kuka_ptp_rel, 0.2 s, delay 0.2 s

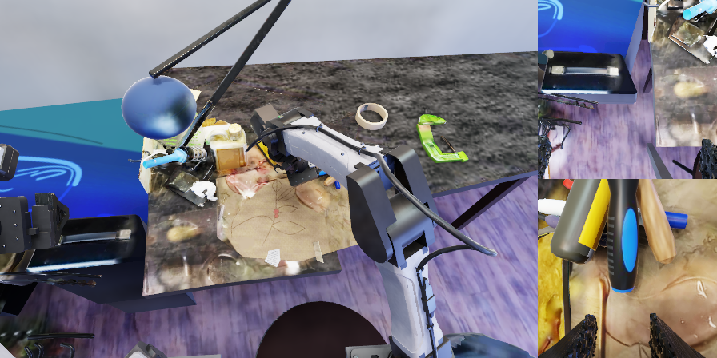R joints 29 128 103 -60 29 106, 433 -88 64, 30 -40 -87, -95 -23 -22, 34. L joints 48 69 90 -83 23 39, 209 364 313, 58 6 -82, 5 -100 -4, 94. Camera -1 32 709, 54 -3 -84, -5 -100 0

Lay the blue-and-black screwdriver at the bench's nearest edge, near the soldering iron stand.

R: PTP_REL {A1 -0.32, A2 0.68, A3 0.69, A4 0.19, A5 0.46, A6 -0.06}
R: GRIP(34.8)
